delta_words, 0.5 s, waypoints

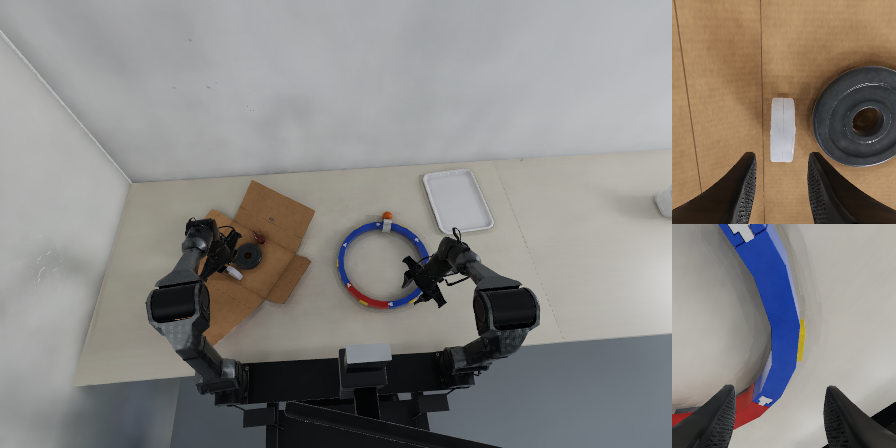R 226 991 318, -31 93 -19, 54 1 -84, 51. L -331 978 401, 1 100 0, 49 0 87, 30. Camera 1070, 0 87 49, 100 0 0

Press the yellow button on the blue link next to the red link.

R right 4 down 3 away 1 tipaway 1 cw 1 tipright 1 close 1 L up 7 away 1 tipaway 0 open 1
